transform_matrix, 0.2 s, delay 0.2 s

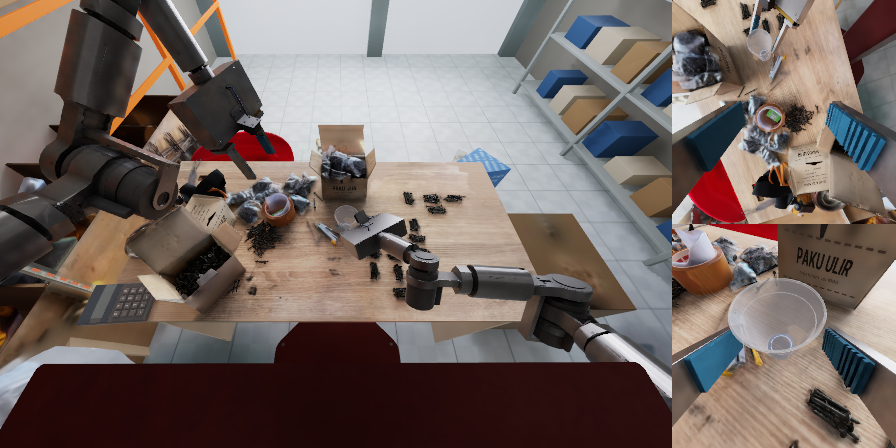R 437 -43 56, 68 40 -62, 50 -87 -1, 74. L 449 169 290, -11 -29 -95, -94 34 0, 74. Base. Head 0 57. Camera 63 1 634, 54 0 -84, 0 -100 0
right matrix: 0.537 0.500 0.680 0.437 0.304 -0.866 0.397 -0.043 0.787 -0.006 -0.617 0.056; gripper: 0.074
left matrix: -0.322 -0.941 -0.106 0.449 -0.895 0.339 -0.291 0.169 0.309 0.001 -0.951 0.290; gripper: 0.074
base: 0.000 0.000 0.000
head: 0.000 0.999

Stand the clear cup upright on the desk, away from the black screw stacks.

right matrix: 0.536 0.500 0.680 0.453 0.306 -0.866 0.395 -0.035 0.787 -0.004 -0.618 0.041
left matrix: -0.321 -0.941 -0.106 0.449 -0.896 0.338 -0.290 0.169 0.309 0.002 -0.951 0.290
